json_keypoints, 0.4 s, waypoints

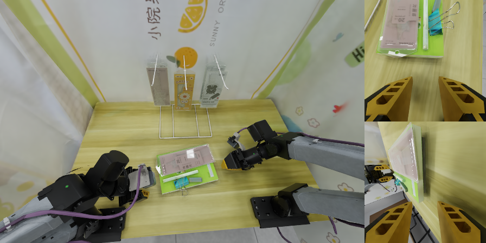R 147 -154 49, -11 75 -65, 10 -64 -76, 41. L 95 161 55, 12 -59 -80, -98 -22 2, 43. Camera -14 54 620, 56 -7 -83, -7 -100 3
{"right": {"points": [160.0, -243.6, 127.0, 144.0, -133.9, 72.0, 150.0, -173.3, 25.6]}, "left": {"points": [80.7, 231.4, 150.9, 63.8, 154.2, 55.3, 125.3, 168.0, 54.0]}}

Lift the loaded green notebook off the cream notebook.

{"right": {"points": [158.4, -235.5, 118.6, 138.2, -122.7, 72.1, 142.8, -157.7, 23.7]}, "left": {"points": [80.8, 222.6, 143.5, 62.4, 145.1, 48.5, 123.7, 155.8, 48.3]}}
